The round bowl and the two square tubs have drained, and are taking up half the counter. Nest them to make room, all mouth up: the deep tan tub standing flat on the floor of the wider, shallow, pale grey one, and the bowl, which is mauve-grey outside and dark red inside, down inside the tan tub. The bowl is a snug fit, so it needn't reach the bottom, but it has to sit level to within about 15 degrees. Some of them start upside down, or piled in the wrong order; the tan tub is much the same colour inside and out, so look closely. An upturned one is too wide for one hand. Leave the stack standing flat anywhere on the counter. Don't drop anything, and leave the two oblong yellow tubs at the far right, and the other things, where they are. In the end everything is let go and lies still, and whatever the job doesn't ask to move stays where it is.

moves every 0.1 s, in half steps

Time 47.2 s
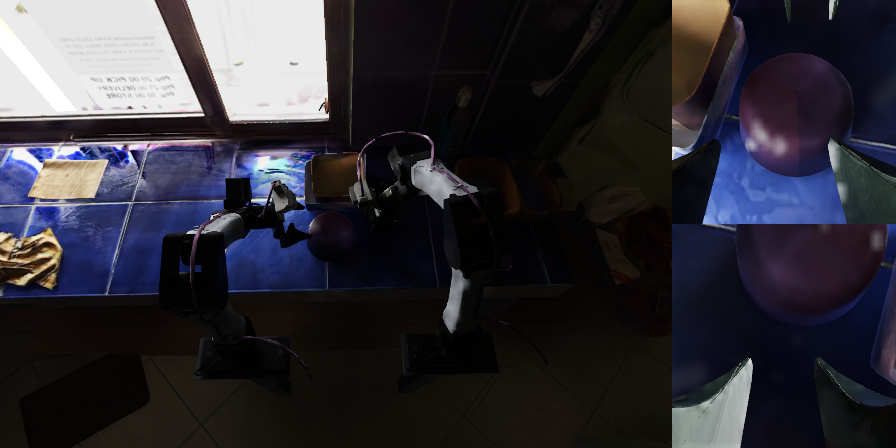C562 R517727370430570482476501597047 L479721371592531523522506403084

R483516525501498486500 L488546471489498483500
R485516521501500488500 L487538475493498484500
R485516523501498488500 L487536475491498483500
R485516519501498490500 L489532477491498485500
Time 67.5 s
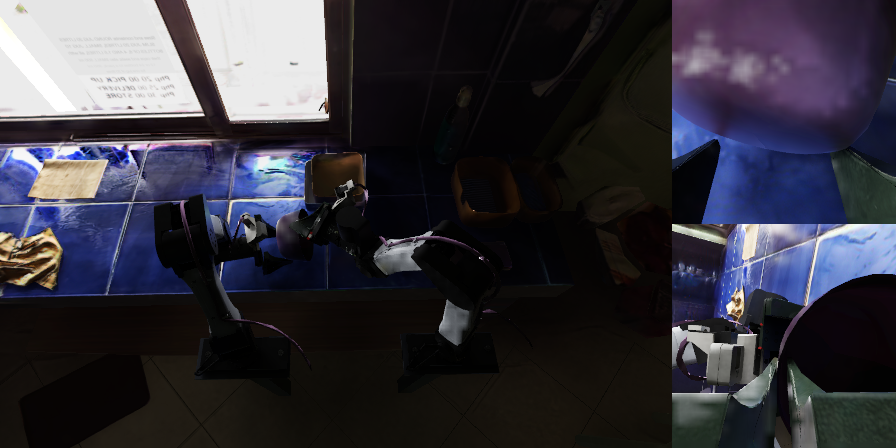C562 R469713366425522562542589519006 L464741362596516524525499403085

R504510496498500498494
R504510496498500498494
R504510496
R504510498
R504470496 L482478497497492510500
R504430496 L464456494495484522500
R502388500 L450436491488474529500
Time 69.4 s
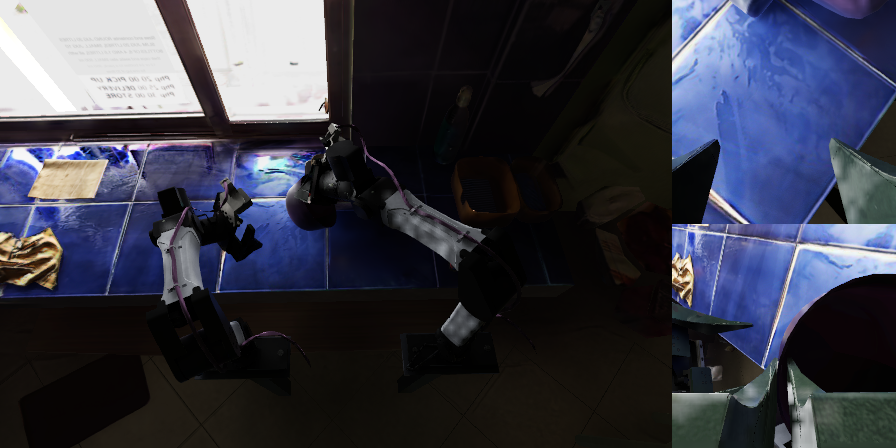C562 R474690375431550552570564532006 L445711359565557550562497422085

R513478549530474466494 L485494509500496506500
R513480551530474464494 L485492511
R513482553530472464494 L489494509
R515486555530472464494 L494498506
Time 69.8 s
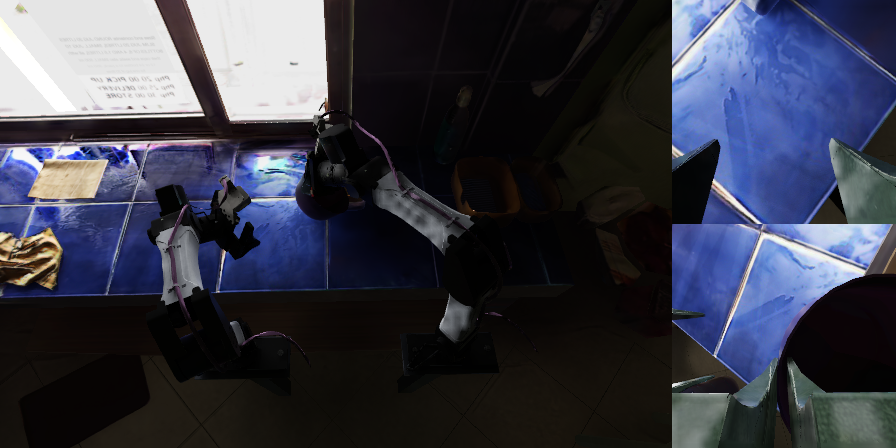C562 R477693380438562547578543545006 L443710360563559551564499423085

R517486557532474464494 L496502502
R519488557532474462494
R521488559530476460494
R525490561530478460494
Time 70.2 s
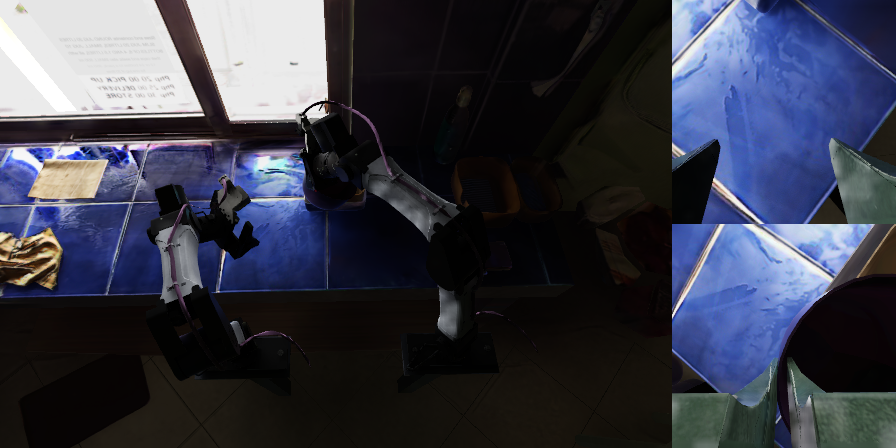C562 R479696386446572544577522560006 L443710360563559551564498423085

R525492565530478460494
R527494566530478460494
R527494566530478458494
R527498562530480458494
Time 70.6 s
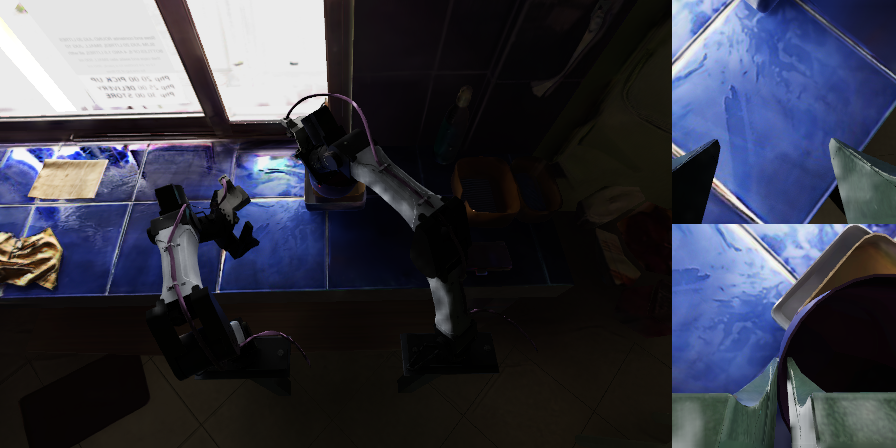C562 R482700392456578544572501569006 L443710360563559551564498423085

R525498557528480461494
R518490545523486473494
R510490533519492485494
R505490522514496495494
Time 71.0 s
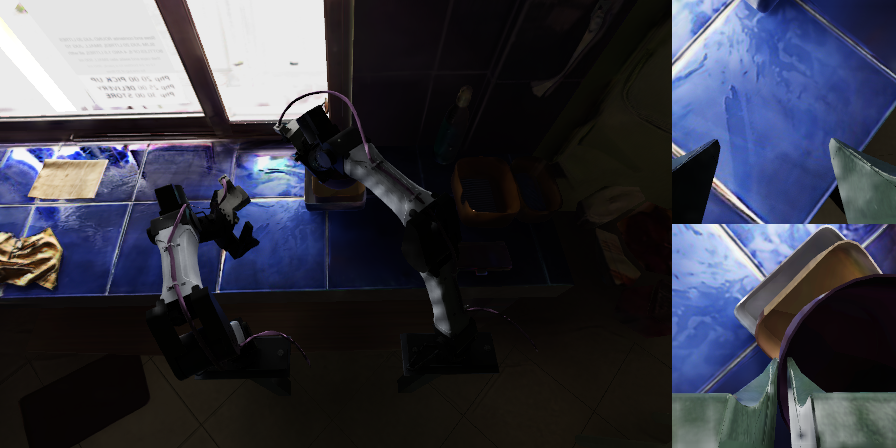C562 R485703398466581548564483575006 L443710360563559551564499423085

R501494518510498499494
R503504510
R504510508
R504512506
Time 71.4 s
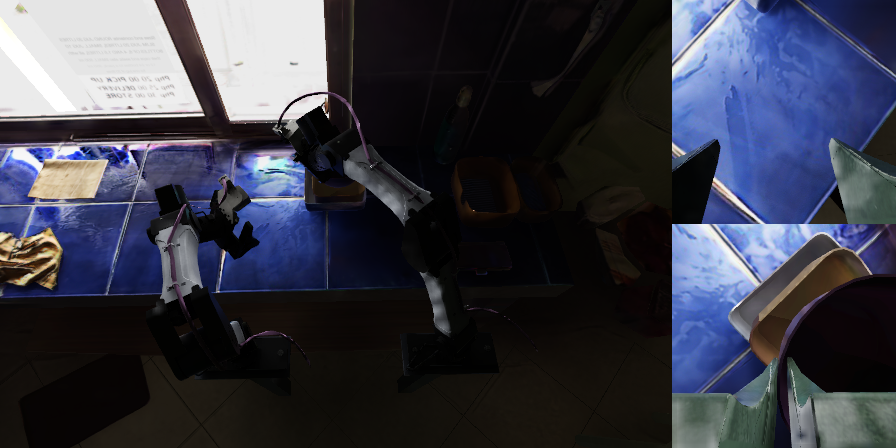C562 R485704399466580549563481575006 L443710360563559551564499423085

R504510508
R506506506
R506498506
R506492506
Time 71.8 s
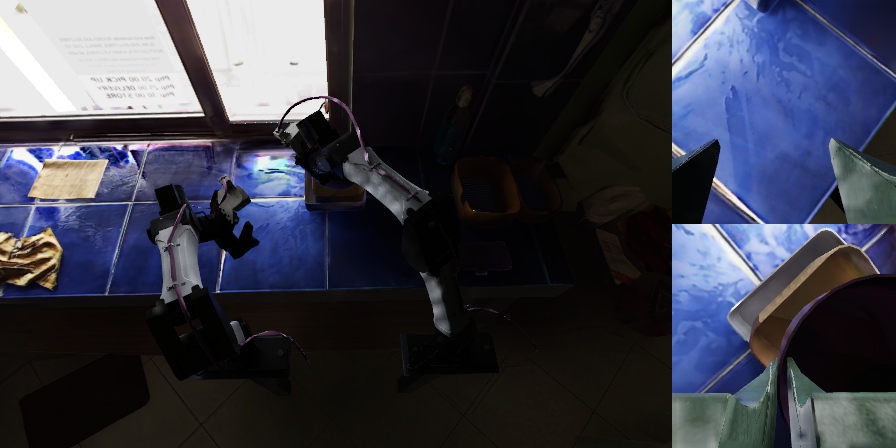C562 R485707399466580549562481576006 L443710360563559551564499423085

R504488508
R504488508
R504488506
R506490504
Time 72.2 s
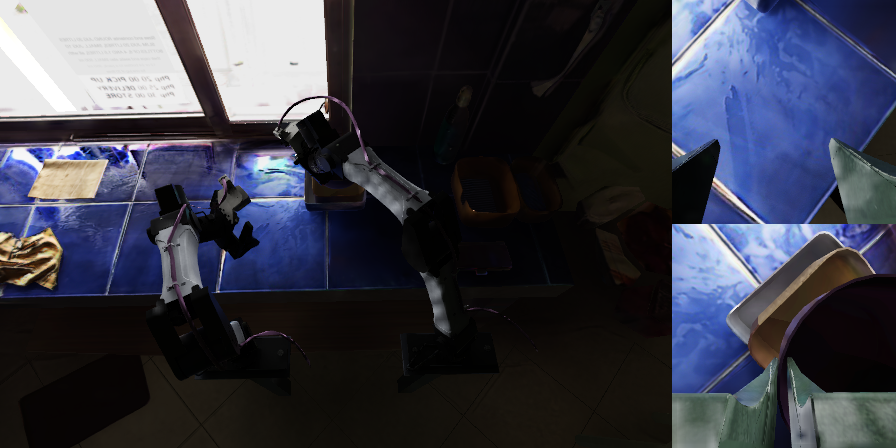C562 R485707399466580549563480575006 L443710360563559551564499423085

R506490504
R504490502
R502490500
R500490500
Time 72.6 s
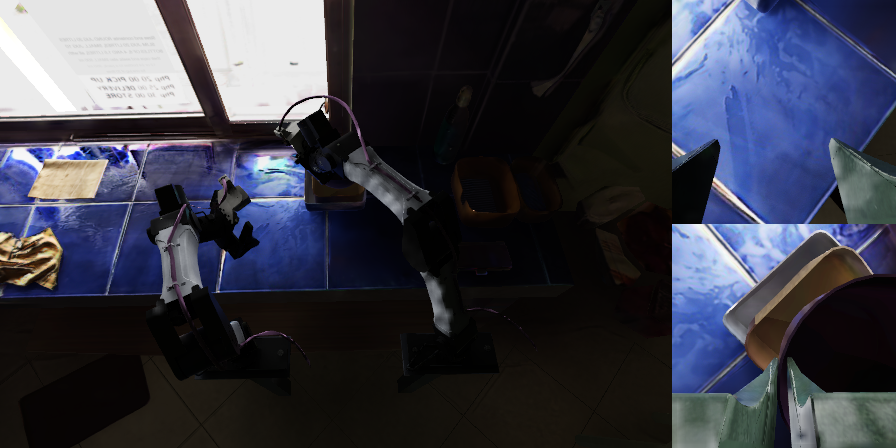C562 R485707400466580550563480575006 L443710360563559551564499423085

R500490500
R500490500
R500490500
R500490500
R500490500
R500492500
R500494500
hold
